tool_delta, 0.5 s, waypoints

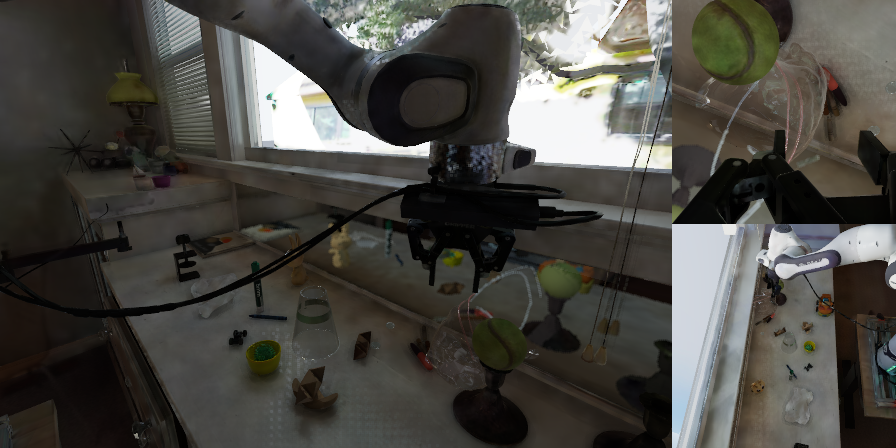R 172 226 448, 7 98 19, -92 -1 38, 57. Camera 396, -1 28 96, 100 2 0

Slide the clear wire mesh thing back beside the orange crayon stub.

R497495505501501502488
